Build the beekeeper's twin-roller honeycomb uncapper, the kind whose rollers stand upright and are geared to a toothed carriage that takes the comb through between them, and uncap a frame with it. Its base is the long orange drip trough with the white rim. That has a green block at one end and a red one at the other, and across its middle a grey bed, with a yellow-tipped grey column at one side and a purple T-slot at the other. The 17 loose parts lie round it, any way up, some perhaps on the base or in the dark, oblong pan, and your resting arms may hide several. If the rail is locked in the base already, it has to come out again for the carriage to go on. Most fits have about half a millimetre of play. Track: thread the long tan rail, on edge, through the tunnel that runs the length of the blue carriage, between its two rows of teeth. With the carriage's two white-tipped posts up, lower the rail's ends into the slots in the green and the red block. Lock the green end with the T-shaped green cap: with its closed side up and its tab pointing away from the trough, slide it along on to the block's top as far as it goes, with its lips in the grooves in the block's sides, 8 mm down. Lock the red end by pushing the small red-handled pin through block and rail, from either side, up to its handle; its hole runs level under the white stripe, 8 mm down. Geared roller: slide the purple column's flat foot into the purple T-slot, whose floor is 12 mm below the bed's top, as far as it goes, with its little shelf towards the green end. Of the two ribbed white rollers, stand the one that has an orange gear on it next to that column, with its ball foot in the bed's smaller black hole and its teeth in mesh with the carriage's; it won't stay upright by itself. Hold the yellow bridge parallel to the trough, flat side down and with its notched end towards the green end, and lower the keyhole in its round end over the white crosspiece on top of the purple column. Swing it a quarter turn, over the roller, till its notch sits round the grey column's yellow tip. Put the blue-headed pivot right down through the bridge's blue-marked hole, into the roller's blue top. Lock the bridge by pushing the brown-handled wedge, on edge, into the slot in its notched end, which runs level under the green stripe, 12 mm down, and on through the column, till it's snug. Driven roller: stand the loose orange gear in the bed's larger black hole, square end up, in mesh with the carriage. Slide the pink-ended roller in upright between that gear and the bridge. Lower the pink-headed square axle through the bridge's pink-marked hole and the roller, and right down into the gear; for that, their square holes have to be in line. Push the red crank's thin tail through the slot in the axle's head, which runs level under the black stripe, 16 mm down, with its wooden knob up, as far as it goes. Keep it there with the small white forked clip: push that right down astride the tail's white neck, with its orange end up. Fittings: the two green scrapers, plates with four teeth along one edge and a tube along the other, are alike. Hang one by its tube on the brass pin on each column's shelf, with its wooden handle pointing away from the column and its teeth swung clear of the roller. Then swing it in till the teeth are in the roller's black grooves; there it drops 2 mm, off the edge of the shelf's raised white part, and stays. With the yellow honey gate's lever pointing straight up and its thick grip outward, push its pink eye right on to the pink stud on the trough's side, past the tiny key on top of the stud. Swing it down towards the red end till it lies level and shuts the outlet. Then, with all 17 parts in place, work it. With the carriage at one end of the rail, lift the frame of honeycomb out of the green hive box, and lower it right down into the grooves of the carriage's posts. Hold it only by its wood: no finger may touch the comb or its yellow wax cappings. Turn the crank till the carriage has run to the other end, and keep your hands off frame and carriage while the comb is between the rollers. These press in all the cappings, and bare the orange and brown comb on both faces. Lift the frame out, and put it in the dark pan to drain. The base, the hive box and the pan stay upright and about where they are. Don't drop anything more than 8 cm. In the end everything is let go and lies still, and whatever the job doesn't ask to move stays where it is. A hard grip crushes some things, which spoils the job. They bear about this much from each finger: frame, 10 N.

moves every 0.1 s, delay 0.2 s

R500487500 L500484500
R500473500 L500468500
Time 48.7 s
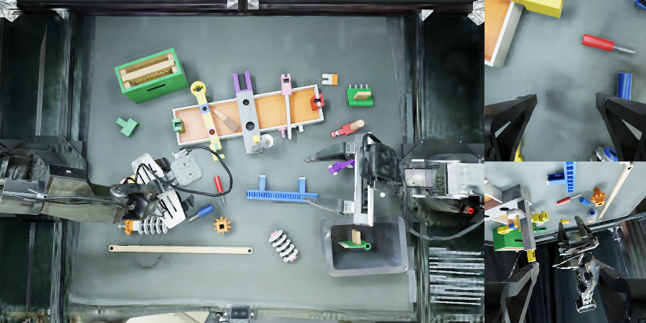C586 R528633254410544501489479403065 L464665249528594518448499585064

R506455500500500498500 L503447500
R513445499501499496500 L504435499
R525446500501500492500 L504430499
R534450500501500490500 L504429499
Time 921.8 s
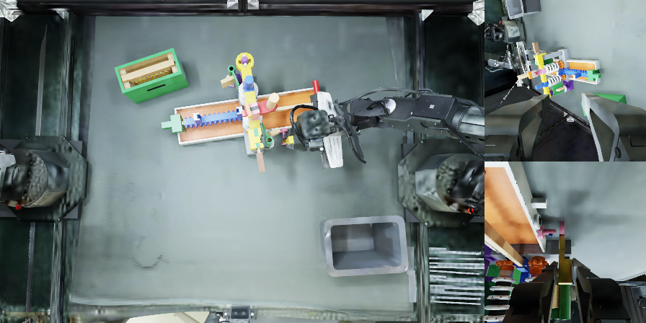C586 R525660276431571489514498401016 L420593257574568501568427494034

R498499502 L507508497499500505500
R498499502 L508508497500500504500
R498499502 L508507497500500504500
R498499502 L508508496500501504500
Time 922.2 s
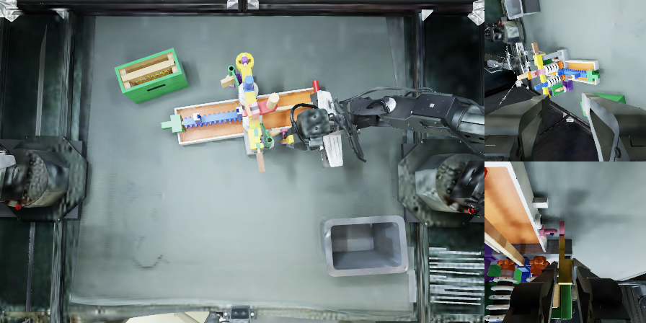C586 R525660276431571489514498401016 L419593257573568502568427495034

R499500502 L507508496500501505500
L507508497499501505500
L507508497499500505500
L508508499499499504500
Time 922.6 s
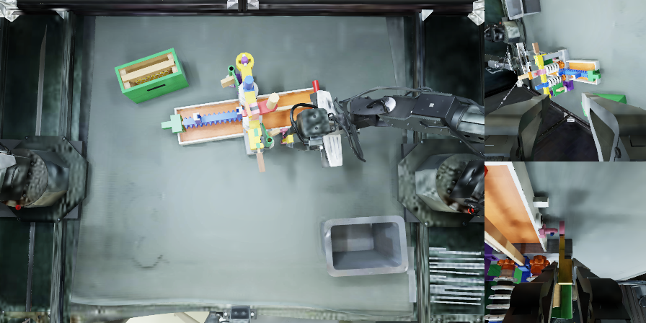C586 R525660277431571489514498401016 L419593257573568500568427493034

L508507496499500504500
L508508496499500504500
L508508496499501505500
L507508496500501505500
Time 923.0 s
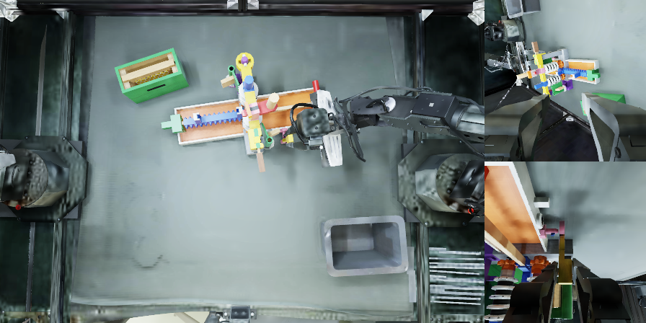C586 R525660277431571489514498401016 L419593257573568502568427495034

L507508498500500504500
L508508497499500504500
L508508496499501504500
L508508496499500505500
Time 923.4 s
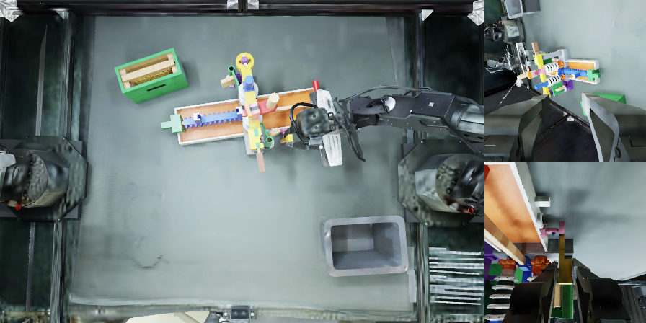C586 R525660277430571489514498401016 L419593257573568501568427494034

L507508498500500505500
L507508497500500505500
L508508496499501505500
L508508496499501504500
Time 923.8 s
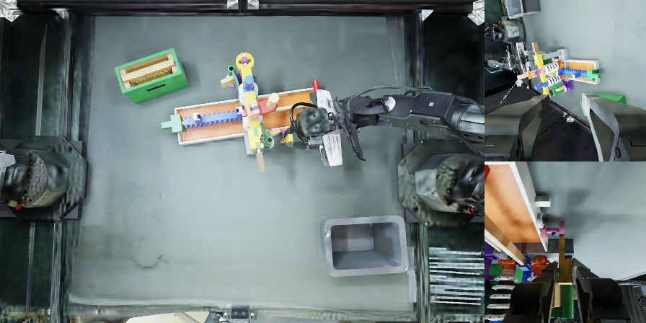C586 R525660277430571489514498401016 L419593257573568502568427495034

L508507498499500504500
L508508498499500505500
L508508497499500504500
R500500501 L508508497499500504500
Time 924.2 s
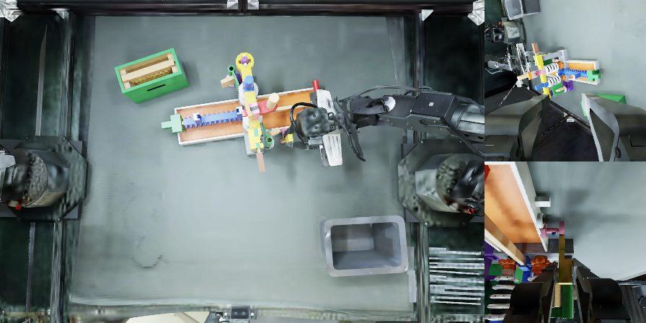C586 R525660277430571489514498401016 L419593257573568501568427494034

R499500503 L508508497499500505500
R499500504 L508508496499501505500
R499499505 L508508496499501505500
R499499503 L508508497499500504500
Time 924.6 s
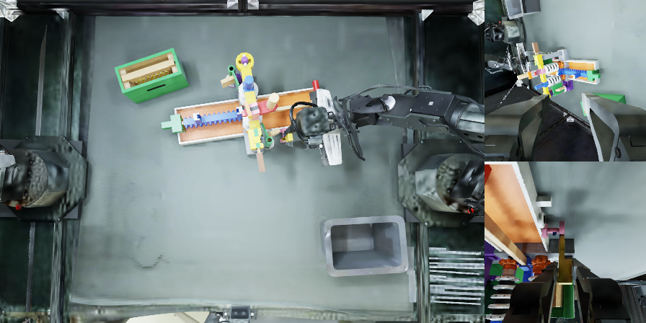C586 R524660278430571489514498401016 L419593257573568501568427494034

R500500502 L508508498500500504500
L508508497500500505500
L508508496499501505500
L508508496499501504500
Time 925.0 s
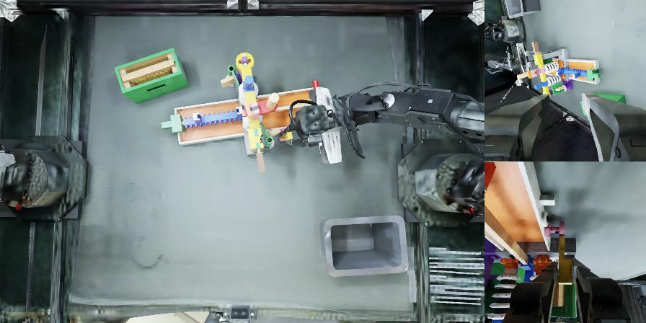C586 R524660278430571489515498401016 L419593257573568502568427495034

L508508498500500504500
L508508498499500505500
L508508496499501505500
L507508498499500505500
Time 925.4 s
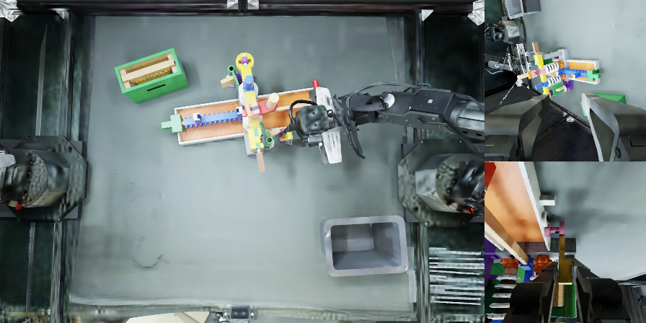C586 R524660278430571489515499401016 L419593257574568501568427494034

L508508497499500504500
L508508498499500504500
L508508497499500504500
L508508497499500505500
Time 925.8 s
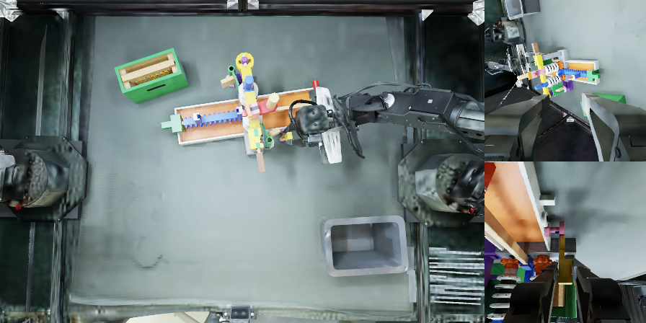C586 R524660278430571489515498401016 L419593257574568501568427494034

L508508497500500505500
L508508496499501505500
L508508495500502505500
L508508498499500504500
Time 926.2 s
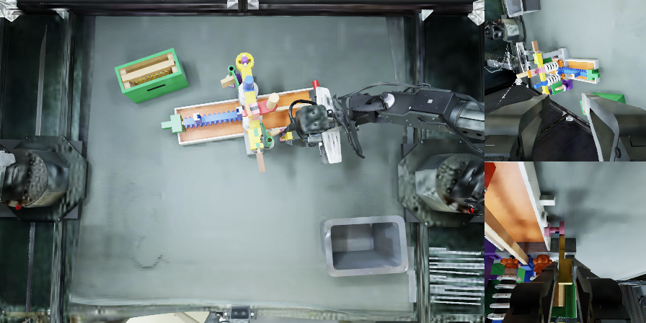C586 R524660278430571489514498401016 L419593257573568501568427494034

L508508497500500504500
L508508498499499504500
L508508496499501505500
L507509497500501505500
